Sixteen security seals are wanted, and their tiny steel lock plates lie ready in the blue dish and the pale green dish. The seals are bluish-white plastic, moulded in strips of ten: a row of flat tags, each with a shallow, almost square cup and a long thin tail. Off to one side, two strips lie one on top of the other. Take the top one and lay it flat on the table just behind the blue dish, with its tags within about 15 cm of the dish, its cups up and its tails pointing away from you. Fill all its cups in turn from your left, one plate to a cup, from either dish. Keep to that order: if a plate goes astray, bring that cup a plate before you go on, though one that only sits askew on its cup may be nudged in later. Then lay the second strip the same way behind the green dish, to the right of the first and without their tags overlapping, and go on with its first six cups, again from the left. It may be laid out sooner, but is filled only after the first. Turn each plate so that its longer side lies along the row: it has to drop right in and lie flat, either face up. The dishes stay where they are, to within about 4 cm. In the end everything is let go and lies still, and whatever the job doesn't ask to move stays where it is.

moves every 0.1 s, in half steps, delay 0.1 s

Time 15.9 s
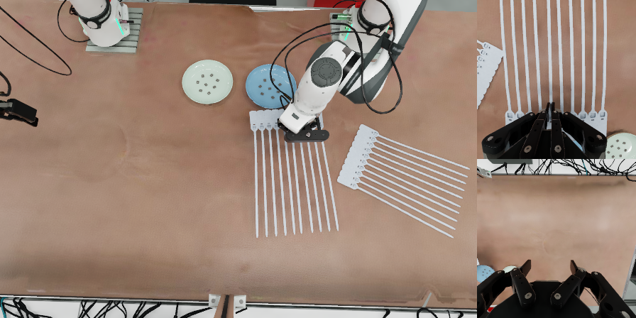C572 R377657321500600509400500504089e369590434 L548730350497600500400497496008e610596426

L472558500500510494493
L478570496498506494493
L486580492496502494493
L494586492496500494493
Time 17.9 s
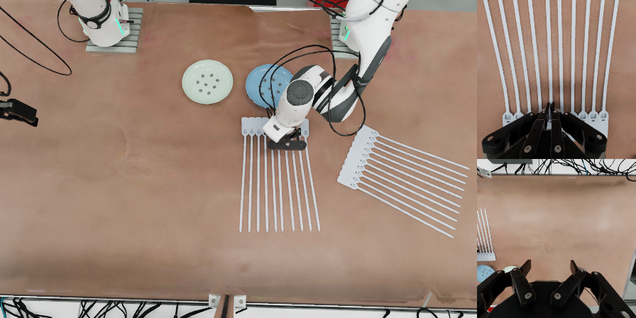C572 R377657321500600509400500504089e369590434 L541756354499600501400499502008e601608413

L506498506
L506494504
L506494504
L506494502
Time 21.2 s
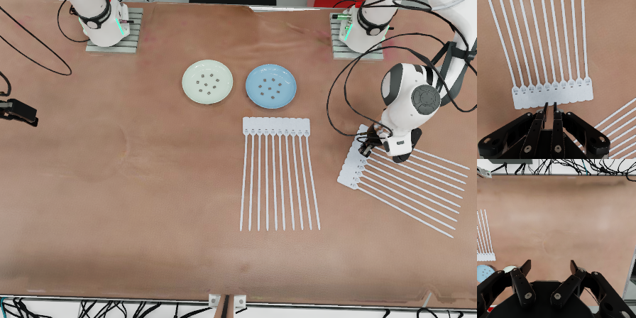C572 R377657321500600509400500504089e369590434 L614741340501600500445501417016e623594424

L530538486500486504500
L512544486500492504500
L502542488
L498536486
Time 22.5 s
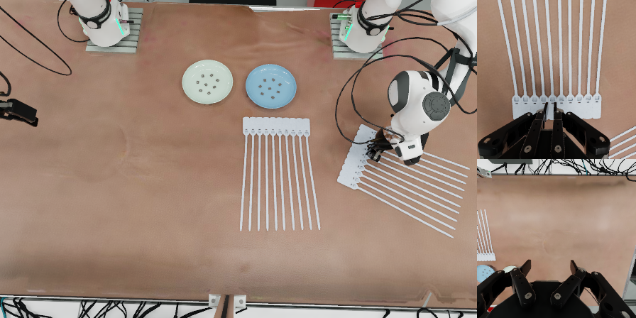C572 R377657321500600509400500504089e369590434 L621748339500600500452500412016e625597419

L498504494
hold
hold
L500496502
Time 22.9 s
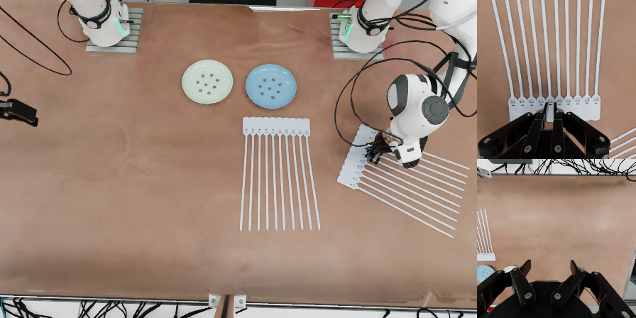C572 R377657321500600509400500504089e369590434 L621749338500600500452500412016e625598418

L500496504
L500496504
L500496504
L500496504
L500496504
L500496504
L500496504
L500496504
L500496504
L500496504
L500496504
L500496504
L500498504
L500498506
L500500506
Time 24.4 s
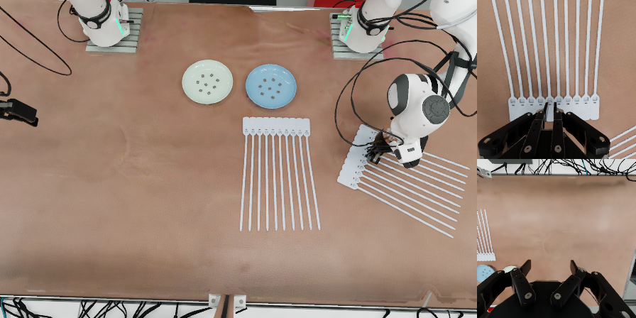C572 R377657321500600509400500504089e369590434 L621748338500600500452500412016e625598418

hold
hold
hold
hold
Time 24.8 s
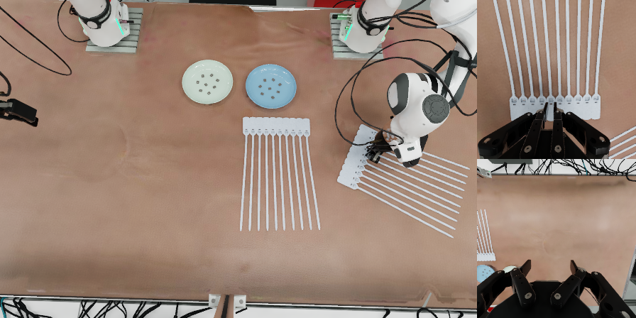C572 R377657321500600509400500504089e369590434 L621748338500600500452500412016e625598418

hold
L510506494
L522512490
L534520486500498500500
L540530482500496498500
L534536482
L526542480
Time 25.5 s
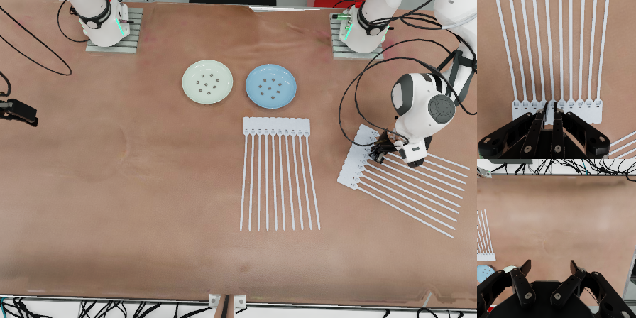C572 R377657321500600509400500504089e369590434 L625749338500600500453500412016e626598418

L516540478
L512538476
L508532476
L508528476
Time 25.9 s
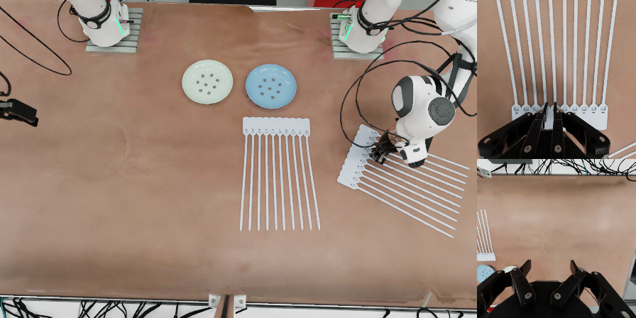C572 R377657321500600509400500504089e369590434 L626752339500600501454501411016e627599416

L508524476
L508524476
L508522476
L508524476
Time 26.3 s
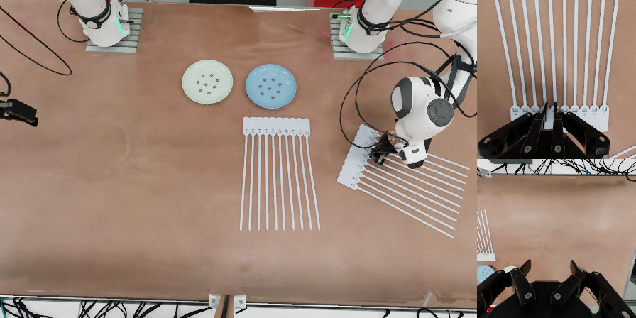C572 R377657321500600509400500504089e369590434 L627753338500600501454501411016e626600415

L508524476
L506526478
L506526478
L506526478
L506524476
L506522476
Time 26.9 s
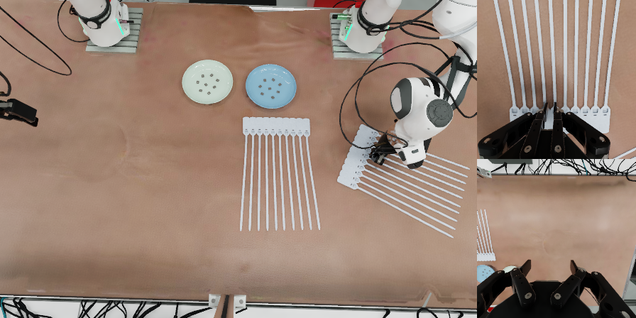C572 R377657321500600509400500504089e369590434 L627754339500600501454501411016e626600415

L506520476
L506520478
L506520480
L506516486
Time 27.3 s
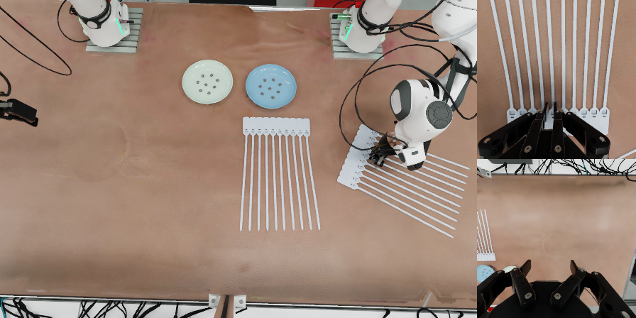C572 R377657321500600509400500504089e369590434 L627755337500600500453500411016e626601413

L504510492
hold
hold
L498500504
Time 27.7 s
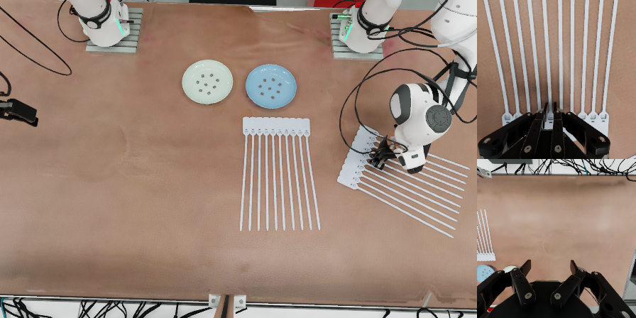C572 R377657321500600509400500504089e369590434 L628756335500600500453500412016e626603412

L498500504
L498500504
L498500504
L498500504
L498500504
L498500504
L498500504
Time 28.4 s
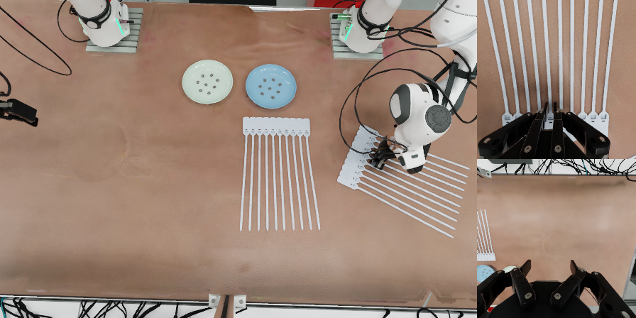C572 R377657321500600509400500504089e369590434 L628756335501600500453500412016e626603412

L498500504
L498500504
L498500504
L498500504
L498500504
L498502504500498502484
L498502504500498502484
L498502504500500500485
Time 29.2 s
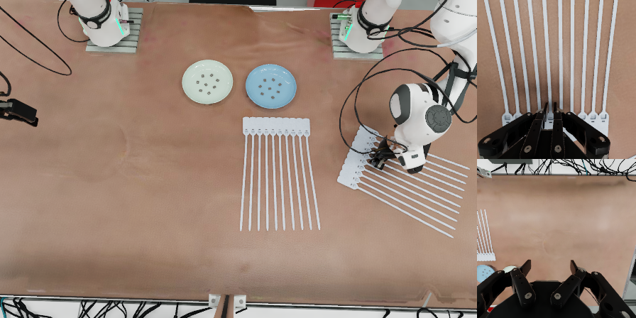C572 R377657321500600509400500504089e369590434 L628756335500600500454500411011e626603412

L500502504500500500494
L500502504500500500495
L500502504500500500495
L500488504
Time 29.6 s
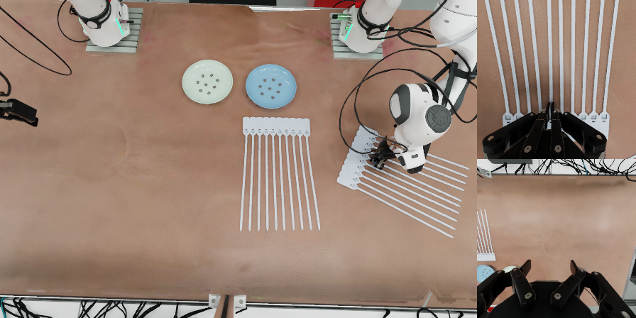C572 R377657321500600509400500504089e369590434 L627756335500600500454500411006e626602412

L500476504
L498432504
L496388506500502500495
L470346508500508500495
L446318511500516500495
L404342519498522498495
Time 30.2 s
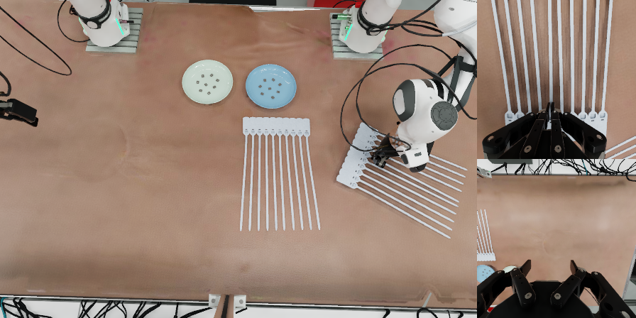C572 R377657321500600509400500504089e369590434 L624747335499600501452500412006e626599417

L374380527498526496495
L352430531498528496495
L344464532500530496495
L346482526500532494495
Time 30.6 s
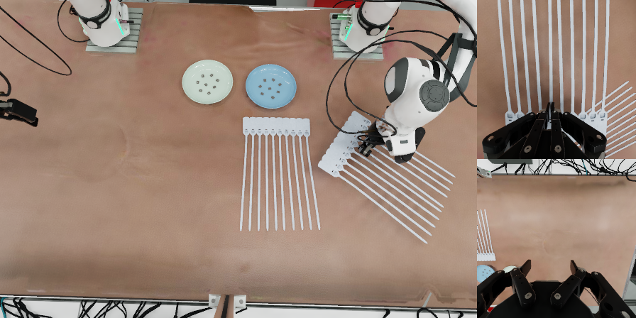C572 R377657321500600509400500504089e369590434 L603731338498600500440499420006e622592429

L350484518498534494495
L352484509498536494495
L350482500498536494495
L348482494498536494495
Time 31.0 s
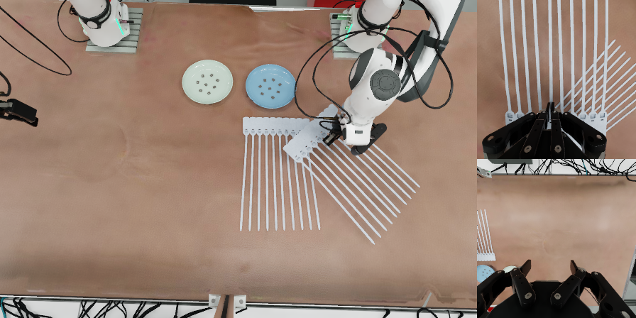C572 R377657321500600509400500504089e369590434 L578731345498600500425499433006e616592430

L346484490498536494495
L342486488498538494495
L342486488498538494495
L340486486498538496495
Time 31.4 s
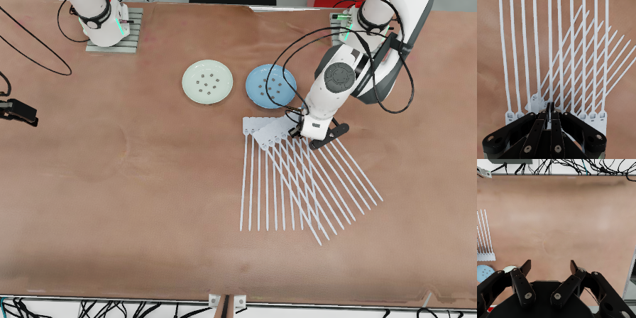C572 R377657321500600509400500504089e369590434 L553731348498600501413498451006e609596427

L338486486498538496495
L338486484498538496495
L336486482498538496495
L334486480496538496495
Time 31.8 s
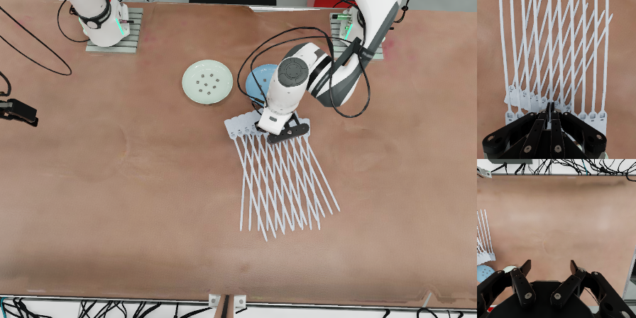C572 R377657321500600509400500504089e369590434 L528731352498600501405498469006e600602422

L332486480496538496495
L330484480496534496495
L328484478496532496495
L342484474496526496495
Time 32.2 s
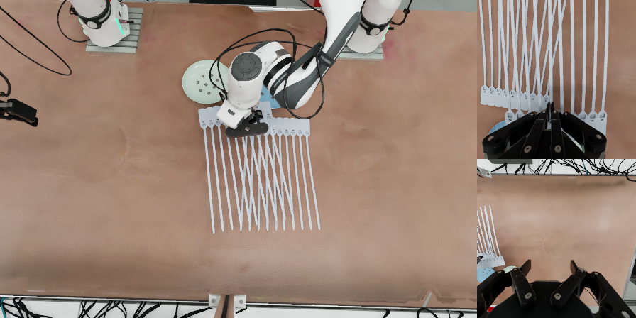C572 R377657321500600509400500504089e369590434 L503731356498600502401499487006e589611418

L356486471496522496495
L384496467496516498495
L406502463496512498495
L430510461494508498495
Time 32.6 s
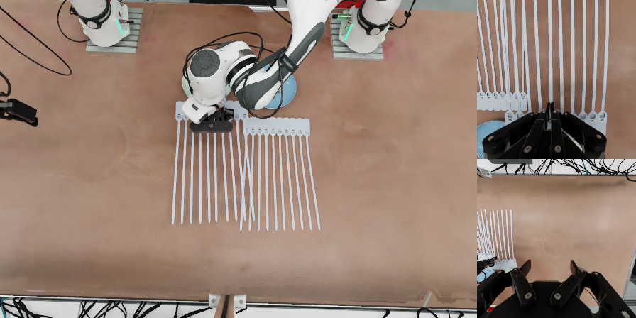C572 R377657321500600509400500504089e369590434 L481733358499600502400499499006e578625416

L446516461494504498495
L460528460494502498495
L472540462494502498495
L484550462494500498495
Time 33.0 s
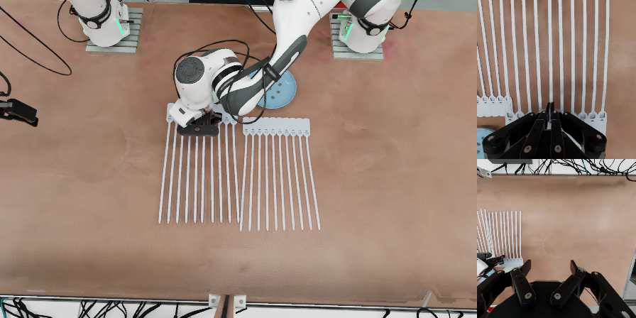C572 R377657321500600509400500504089e369590434 L473740358499600503400499501006e572636415

L492556460492500498495
L494544462490500498495
L494532462490500500495
L492514470490500500495
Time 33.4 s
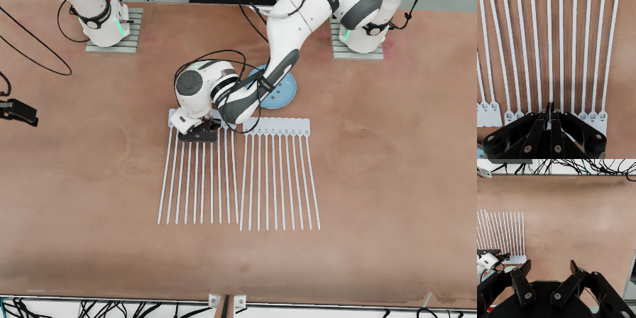C572 R377657321500600509400500504089e369590434 L473752359500600505400500501006e569644414

L492502474490500500495
L494492474490500500495
L494488474488500500495
L496486472490500500495
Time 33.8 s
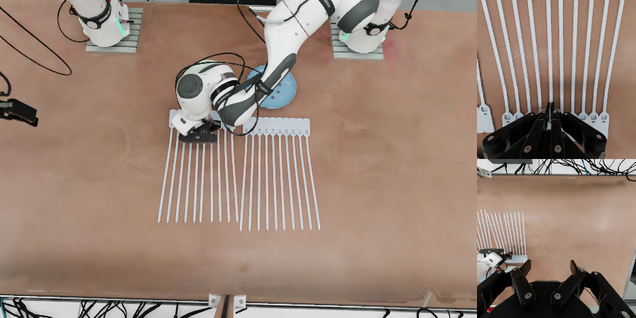C572 R377657321500600509400500504089e369590434 L472756360500600505400500502006e568646414

L498490474490498500495
L502492476490498500495
L502494476490498500495
L502494476490498498495
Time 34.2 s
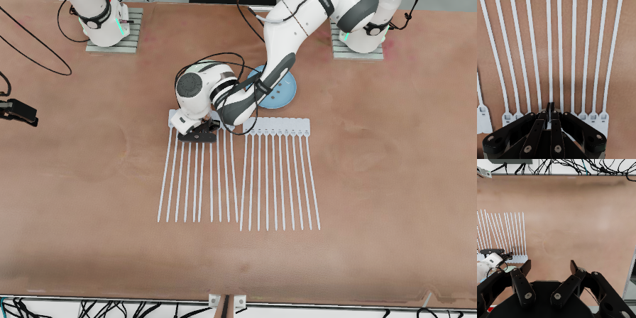C572 R377657321500600509400500504089e369590434 L471756360500600504400499503006e568646414

L504492478492498498495
L504492476492498498495
L504492476492498498495
L504492476492498498495
L504492478492496498495
L504492478492496500495
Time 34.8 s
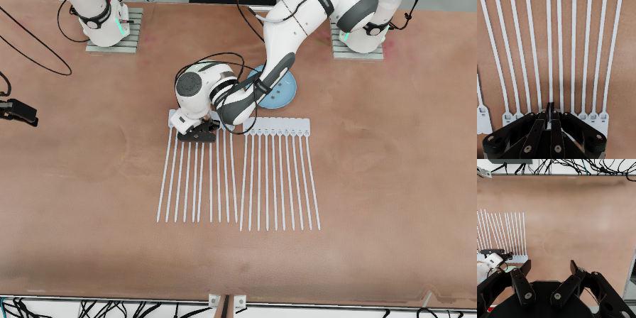C572 R377657321500600509400500504089e369590434 L471756360500600503400500503006e568646414

L504492478492496500495
L504492478492496500514
L504492478492496498511
L506492482494498498511
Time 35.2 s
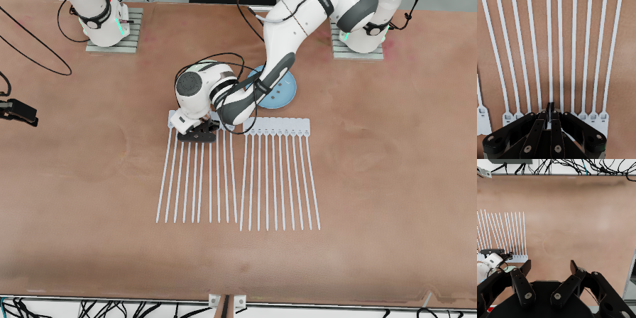C572 R377657321500600509400500504089e369590434 L471756360499600502400499503011e568646414

L506492484
L506478486
L504466488
L530444516498498500511
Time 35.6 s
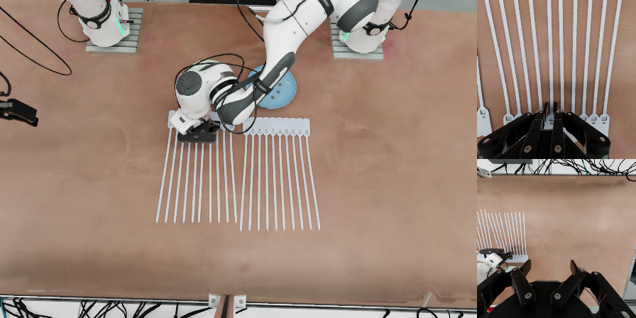C572 R377657321500600509400500504089e369590434 L471756359500600501400500502017e568645414

L556424545498498500511
L599422583500498500510
L637422615
L663432636
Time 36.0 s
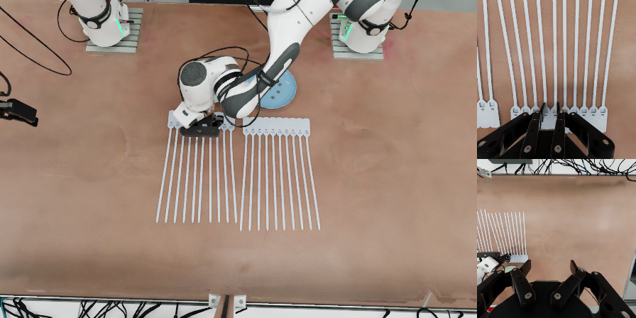C572 R377657321500600509400500504089e369590434 L475751363499600499400499502028e571635416

L678440648
L680448652
L676452652
L670454648
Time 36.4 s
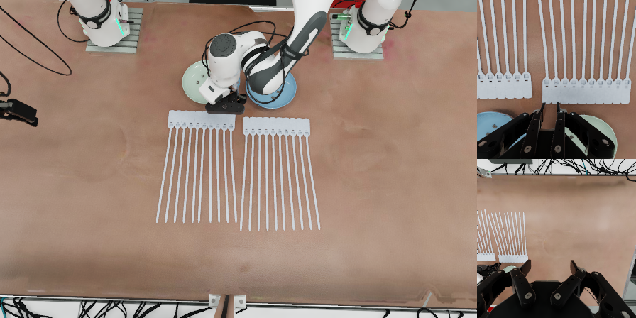C572 R377657321500600509400500504089e369590434 L496746381500600499400500502028e583612424

L663454644
L653456634
L645458627
L621462601
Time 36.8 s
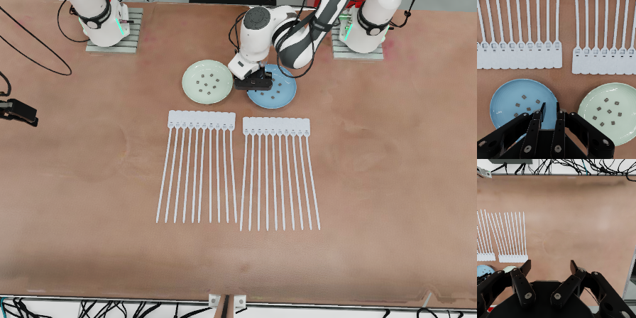C572 R377657321500600509400500504089e369590434 L518743402501600501400501502028e596597436

L599464577
L571468549
L548472532
L530478520
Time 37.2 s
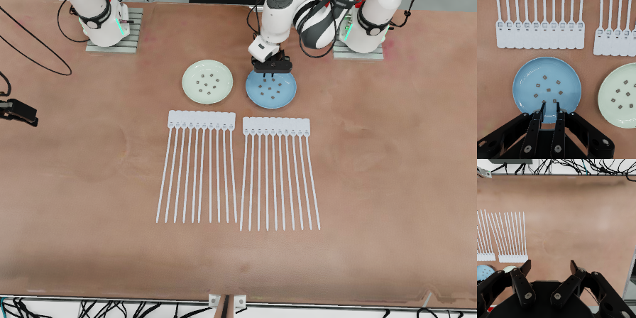C572 R377657321500600509400500504089e369590434 L532740415501600500400501500028e604590447

L520482512
L512484506
L506484502
L502484500
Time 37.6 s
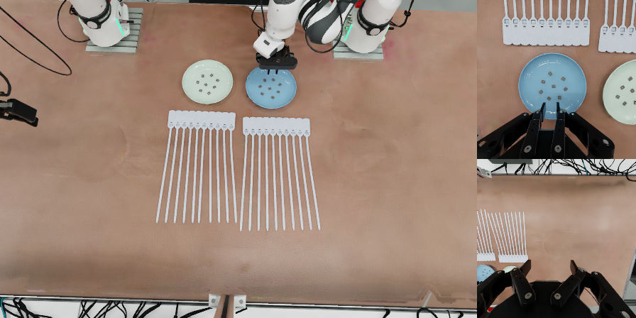C572 R377657321500600509400500504089e369590434 L535740417501600500400501500028e607588450

L500482500
L500482498
L502484498
L504488498
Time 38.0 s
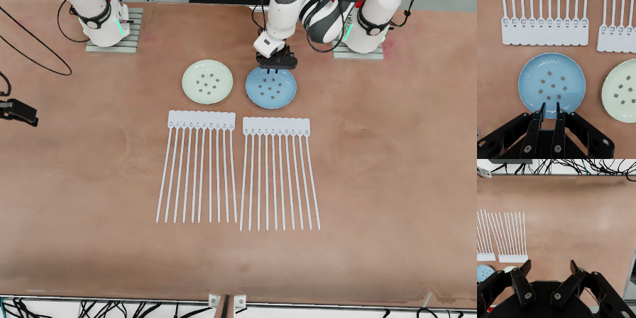C572 R377657321500600509400500504089e369590434 L535739417500600500400500501028e607588450

L504494500
L504498502
hold
hold
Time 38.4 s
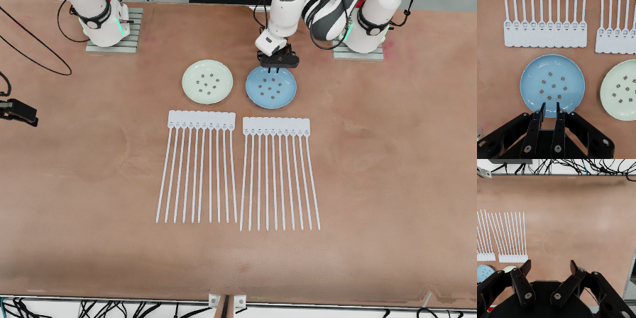C572 R377657321500600509400500504089e369590434 L536737417499600499400499501028e609587452

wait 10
L496502500
L496502500
L496502500
L496502500
L502512502500506500500
L508524506500512500500
L510540508502542500500
L512552506504570500500
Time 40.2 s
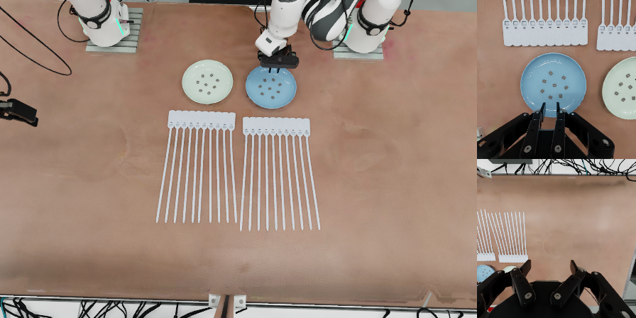C572 R377657321500600509400500504089e369590434 L537739418500600501400500506028e608587451

L508558502504588502500
L506562498502594502500
L500556496502580504500
L494552496500562504500
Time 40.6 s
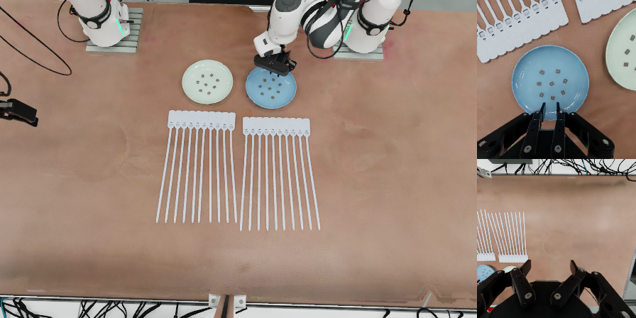C572 R377657321500600509400500504089e369590434 L539746419502600504411500546028e604590446

L490540496500538504500
L488530494498522504500
L490522492498512504500
L492516490496506504500
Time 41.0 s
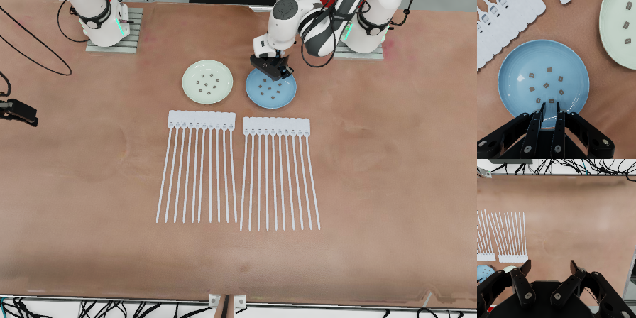C572 R377657321500600509400500504089e369590434 L539751419503600505422499562028e601592441

L494512490496504504500
L494510492496504504500
L494508494496504504500
L494508494496504504500
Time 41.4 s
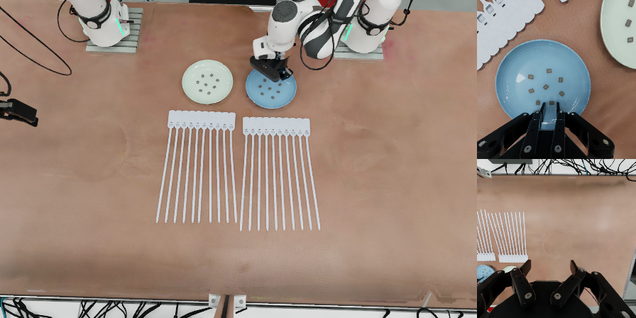C572 R377657321500600509400500504089e369590434 L539753419503600505422499563028e600593439

L494508494496504504500
L494510494496502504500
L496510498
L498510502
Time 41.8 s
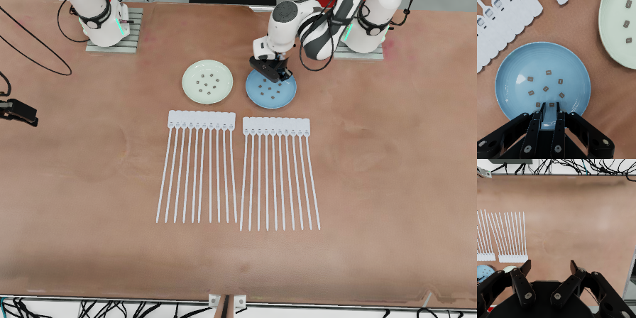C572 R377657321500600509400500504089e369590434 L538753418502600504424498564028e600594438

L498508504
L496506502
L496504502
L496504502
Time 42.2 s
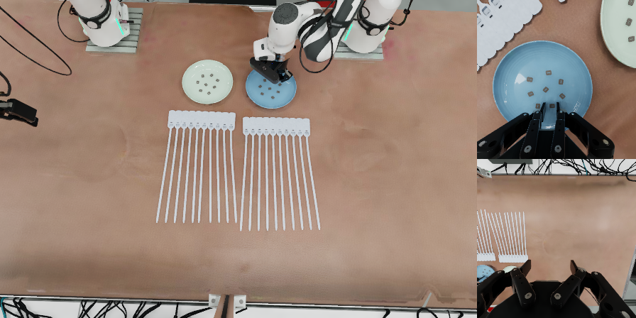C572 R377657321500600509400500504089e369590434 L539754418501600505424498565028e599594437

L496504504
L496504504
L496504504
L496502504
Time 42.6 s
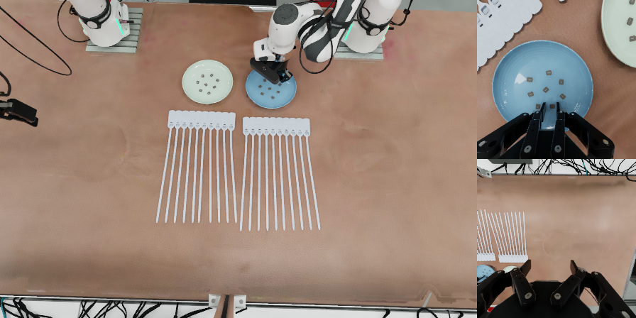C572 R377657321500600509400500504089e369590434 L539755418501600505424498565028e599594437

L496502504
L496502504
L498502504
L500502504
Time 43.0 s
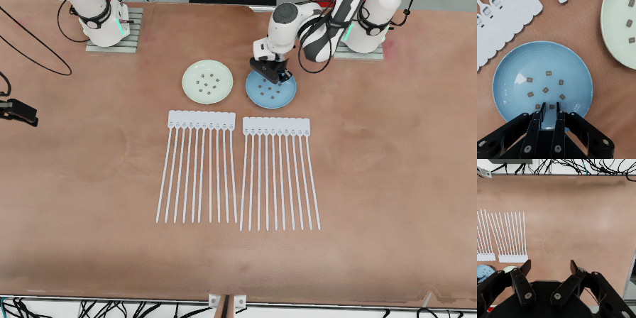C572 R377657321500600509400500504089e369590434 L538755418501600504423499564028e599594437

hold
hold
hold
hold
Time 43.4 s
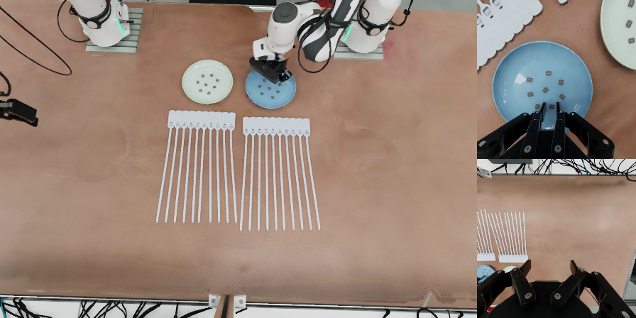C572 R377657321500600509400500504089e369590434 L538755418501600503423499564028e599594437

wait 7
L502502502500502500484
L502502502500502500484
L502504502500500500485
L506500500
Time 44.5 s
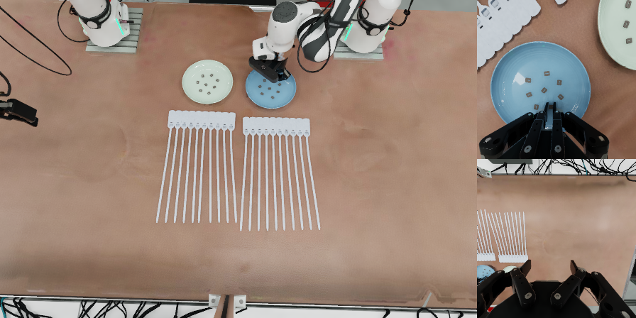C572 R377657321500600509400500504089e369590434 L537755418500600503423498564013e599594438

L508498500
L508498500
L508486500
L508474500
L520450478500494498500
L532426456500490498500
L555426407498476498500
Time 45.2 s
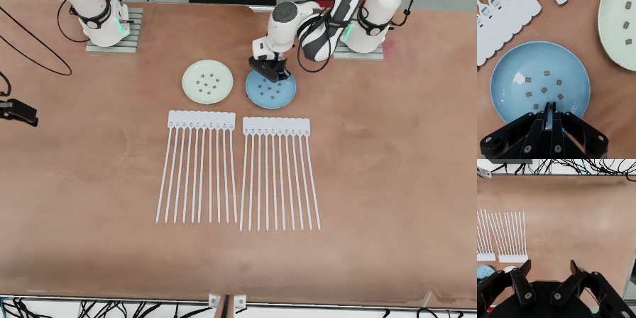C572 R377657321500600509400500504089e369590434 L537754418500600504422498563012e599594438

L575432369496466498500
L588448349496454498500
L592464347498448498500
L587474351500444498500
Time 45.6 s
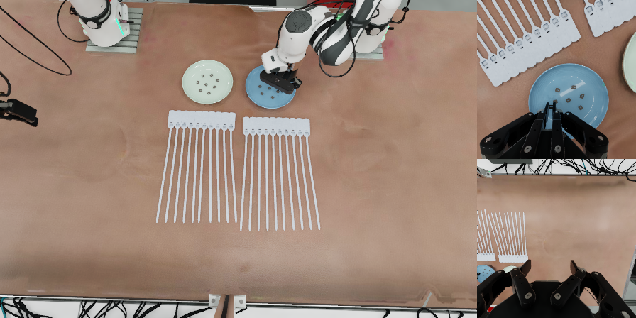C572 R377657321500600509400500504089e369590434 L546748400500600502412499547012e606592438

L579476353502440498500
L569478357502440498500
L563484359502444500500
L549498380504456500500
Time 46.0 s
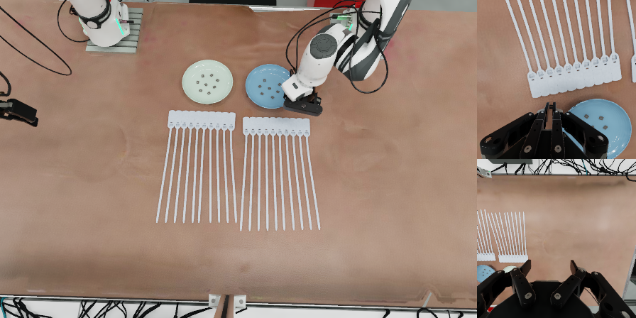C572 R377657321500600509400500504089e369590434 L560746378501600499402501519012e610592434

L539510398504466500500
L523518430506476502500
L511522450506484502500
L502518468504490502500
